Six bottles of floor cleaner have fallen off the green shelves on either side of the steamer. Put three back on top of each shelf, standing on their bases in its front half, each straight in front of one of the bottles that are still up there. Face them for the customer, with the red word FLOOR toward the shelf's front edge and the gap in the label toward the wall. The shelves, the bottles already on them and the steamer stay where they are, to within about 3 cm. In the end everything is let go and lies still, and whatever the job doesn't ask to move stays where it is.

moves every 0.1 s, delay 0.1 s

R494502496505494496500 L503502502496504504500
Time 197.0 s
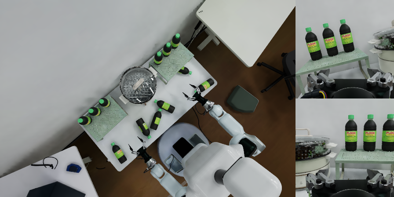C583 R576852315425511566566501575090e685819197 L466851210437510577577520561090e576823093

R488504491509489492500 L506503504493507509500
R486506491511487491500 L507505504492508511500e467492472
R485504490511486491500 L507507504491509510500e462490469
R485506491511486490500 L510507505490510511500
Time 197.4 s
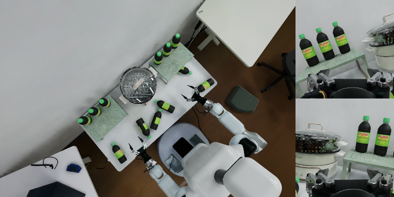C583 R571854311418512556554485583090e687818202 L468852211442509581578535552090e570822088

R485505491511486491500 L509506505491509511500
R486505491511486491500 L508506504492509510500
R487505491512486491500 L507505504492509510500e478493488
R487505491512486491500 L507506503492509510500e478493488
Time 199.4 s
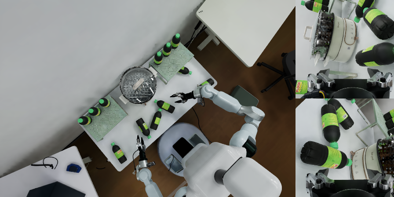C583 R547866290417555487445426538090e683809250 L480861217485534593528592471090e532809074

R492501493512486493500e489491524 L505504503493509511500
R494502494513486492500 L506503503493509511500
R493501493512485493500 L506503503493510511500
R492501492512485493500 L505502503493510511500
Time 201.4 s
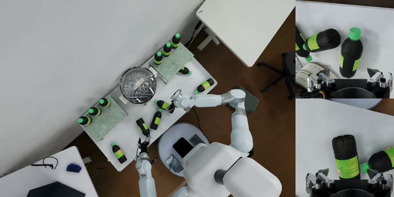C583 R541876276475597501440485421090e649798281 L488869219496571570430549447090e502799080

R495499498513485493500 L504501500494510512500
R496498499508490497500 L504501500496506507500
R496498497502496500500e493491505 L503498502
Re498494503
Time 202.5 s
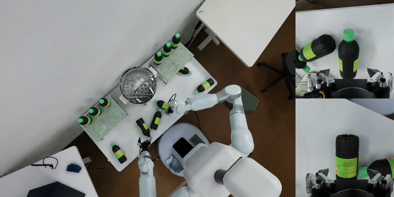C583 R540877276481598510453500412090e641790288 L489870220494575566420535452090e498798084

R499517501e492493504 L496524514
R499518499e490490506 L496522516e494513518
R497517503 L497525522e493516523
R497512503 L498518516
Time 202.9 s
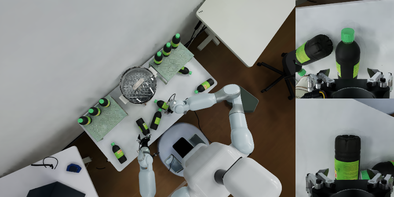C583 R539883276481598510453500412090e638788289 L488880227494575566420536452090e498805090

R497514500e489493504 L498516514
R496518499e486490505 L496520517
R497518503 L498521517e496511519
R495516503 L497518513e494506516
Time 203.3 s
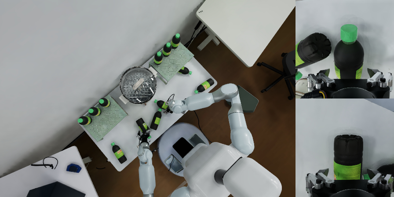C583 R538890277481598510453500412090e635787290 L488887233494575566420536452090e498811097

R497510500500500500460 L497509507500500500460
R500505498500500499460e493495502 L499503503500500500460
R500502498500500500460e495494503 L499500501500500500460
R499500500500500500460 L499501500500499500460
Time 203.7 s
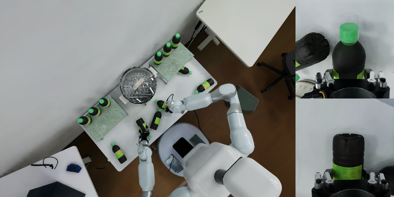C583 R537893277481598510452500412065e633787290 L487890236494575566420536452066e497812101

R499500500500500500460 L499501500500499500460
R500500500500500500460 L499500500500500500460
R500492500 L499492500
R499484500 L499484500
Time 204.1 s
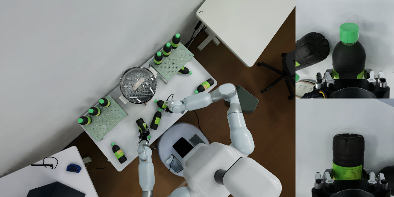C583 R537893277482598510452500412065e632785290 L487890236494575565420536452066e497812101

R498471500 L499471501
R495462502e499471510 L498460504
R495473503e497475509 L498471505e489487497
R496487505 L498485505e491491500
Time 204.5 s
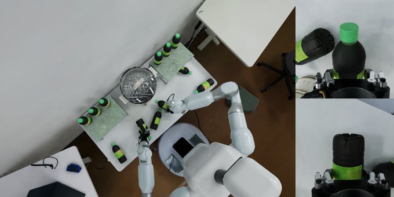C583 R538884276482598509452500412065e633780292 L488882235495576564420536451066e495810099

R498497502 L499495503
R498498499 L500495503
R498497500 L499495504
R498497500 L499494504
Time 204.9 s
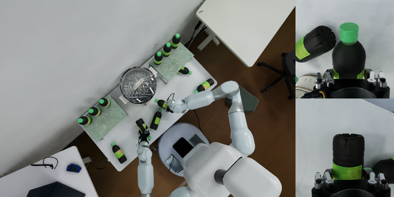C583 R538883277482598510452500412065e633778293 L487881235494576565420535452066e493808099

L500496503
L500497502
L499498501
hold
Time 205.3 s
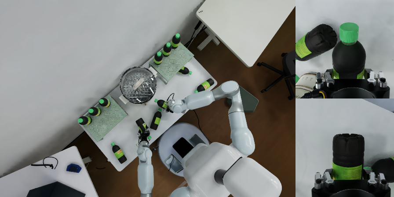C583 R537882277482598510452500412065e633777293 L487880236494575565420536452066e493808099

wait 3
R509493510505502503490 L499499498498496495490
R518486520510505506490 L499499496497493490490
R523487522510506506490 L498497497497494490490
R521488523509506505490 L498499496496494490490e490493505
R518485527511506506490e525490499 L497498496496493488490e487490506
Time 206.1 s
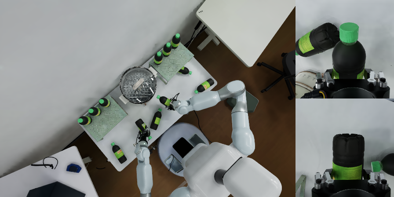C583 R542877284475594523446506416065e642775293 L487879234499579562430544444066e493808100

R514486525510506506490 L496499495496494491490
R512485525510506505490 L496501495495494491490
R510483529511506506490 L499500495495493488490
R509485525510505506490 L497498497496494490490e489491505
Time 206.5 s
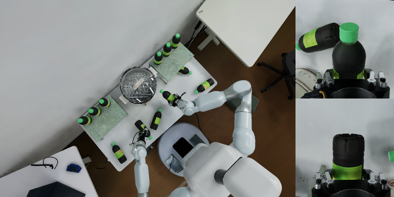C583 R545870295469586539438513422065e649773292 L487878232506582557443550434066e490806102

R510486525510506505490 L497498497496494491490e487488505
R509484528511506506490 L496499494495493490490
R507485526509505506490 L498500495496494490490
R509485526509506505490 L497500495495494490490
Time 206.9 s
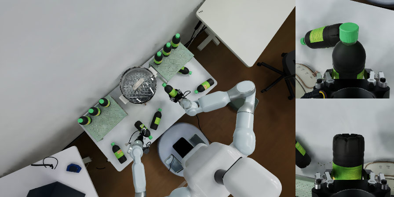C583 R548863306465576554431518430065e655772291 L486877231514584553458553427066e486804104

R509482529511507506490 L497498495495493489490
R507485525510506505490e509505496 L498497497496494490490e492492504
R508486525510506505490e508506496 L498498497496494490490e491491505
R507482528511507507490 L497499494494493489490
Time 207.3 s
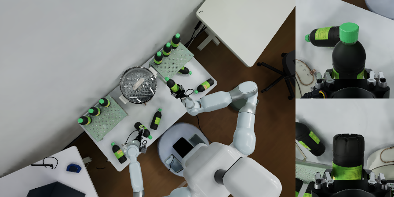C583 R550856317464565567424521439065e658772290 L486875230522584549474554420066e484802106

R507484526510506505490 L497501494495494490490
R507484526510506505490 L498500496496494489490
R507481529511507507490 L499498496495493487490
R507486523509505505490 L498498498496494491490
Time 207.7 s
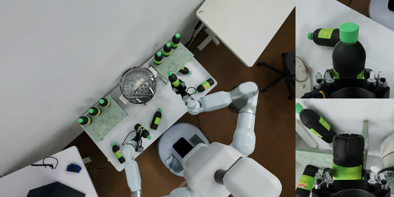C583 R552848328465550579416522450065e659773289 L486875228532583545491550414066e483801108

R507486523510505505490 L497498498496494490490
R507482529512507506490 L500497496495493486490
R506489522508506504490 L497499498496494490490
R503489521508505505490e497511498 L497499498496494490490
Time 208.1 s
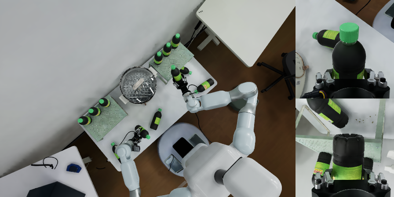C583 R555841338469536588411521460065e659775289 L485874226541581543507544411066e482801110

R503483527512506507490e495514497 L500497497494492485490
R505490520508505504490 L498499498496495491490
R504495518508505504490 L496499498496495491490e494495504
R502490525511507507490 L500497497495492485490e494494506
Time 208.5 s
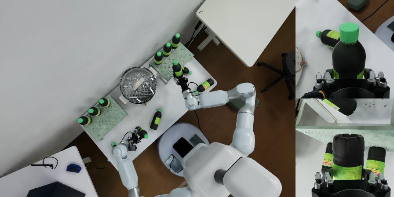C583 R556836347473522594407518469065e657778288 L485872225549576542521536409066e481802112

R503492530513508507490 L497500494493491484490
R501496528513508508490e482527494 L496503492492491484490
R501500526513508508490e481533491 L498502495493491484490
R503504524512508507490 L499502496493491483490e495497509
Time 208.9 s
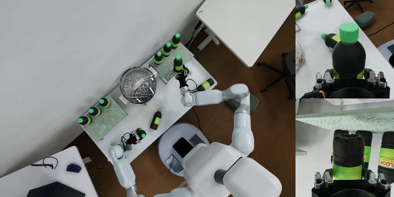C583 R557831359482501598402512482065e650785287 L484871223560568542539520410066e480801115

R502507522512508507490 L498505495493492483490e494496510
R500505520511508506490e475534486 L497509494493493485490
R498504512507505503490e486530485 L497508495495495491490
R500511506504503503490 L500509498498498496490
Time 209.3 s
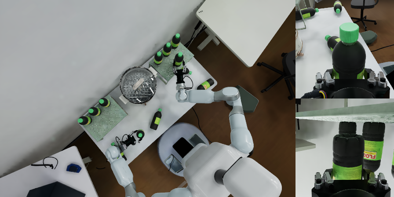C583 R558831368494484599400504494065e641796284 L483873222569558543552502414066e478801119

R501513505504503502490 L501510499499499497490e495495505
R500511506504503501490 L503510499e494493505
R499507504503502501490e494522484 L501509496
R499506501e501523483 L499507497
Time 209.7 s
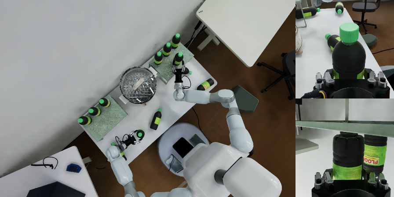C583 R558834371498479598400501498065e637803280 L484876222571556543553499415066e477800121

R503512498 L499507498
R502512498 L500507499e495494504
R499508499 L502507499e494492504
R499505499e504516486 L501507497
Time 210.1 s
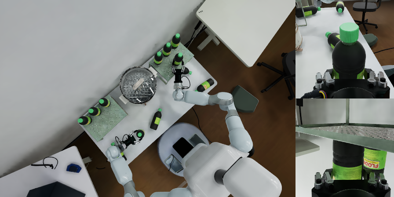C583 R559838371499479598400500499065e636809276 L484878222571556544553499415066e477799122

R499503499e505515486 L499505497
R503506498 L500502498
R502504499 L501501498
L501501499
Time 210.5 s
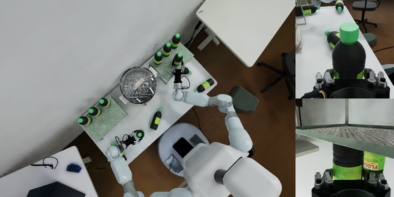C583 R558839371499478598400500499065e636812273 L483879222570556543553499415066e476798122

L501501499
L501502498
L501501499
hold
hold
